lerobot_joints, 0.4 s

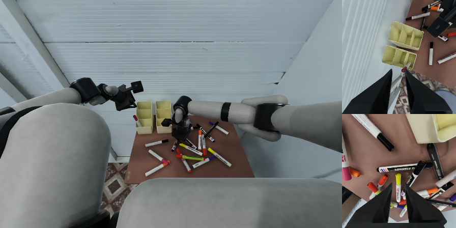R joints -47 8 -70 -75 48 75 -2, 444 5 55, 0 -2 -100, 87 -49 0, 29. L joints -19 77 -21 -127 18 30 -39, 534 239 229, 46 -36 -81, -87 -33 -35, 29. Torso joints 679. Base. Camera 63 58 641, 70 0 -72, 0 -100 0
{"right_j1.pos": -47.0, "right_j2.pos": 7.9, "right_j3.pos": -70.3, "right_j4.pos": -75.1, "right_j5.pos": 47.5, "right_j6.pos": 74.9, "right_j7.pos": -1.5, "right_grip.pos": 32, "left_j1.pos": -19.1, "left_j2.pos": 77.4, "left_j3.pos": -20.5, "left_j4.pos": -127.0, "left_j5.pos": 17.6, "left_j6.pos": 29.7, "left_j7.pos": -38.8, "left_grip.pos": 32, "t1.pos": 678.9, "forward.pos": 0.0, "left.pos": 0.0, "turn_left.pos": 0.0}

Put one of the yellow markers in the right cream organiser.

{"right_j1.pos": -48.9, "right_j2.pos": 7.5, "right_j3.pos": -72.9, "right_j4.pos": -73.3, "right_j5.pos": 50.9, "right_j6.pos": 72.9, "right_j7.pos": -0.6, "right_grip.pos": 33, "left_j1.pos": -16.3, "left_j2.pos": 81.3, "left_j3.pos": -18.1, "left_j4.pos": -127.7, "left_j5.pos": 37.0, "left_j6.pos": 33.4, "left_j7.pos": -25.6, "left_grip.pos": 34, "t1.pos": 678.9, "forward.pos": 0.0, "left.pos": 0.0, "turn_left.pos": 0.0}
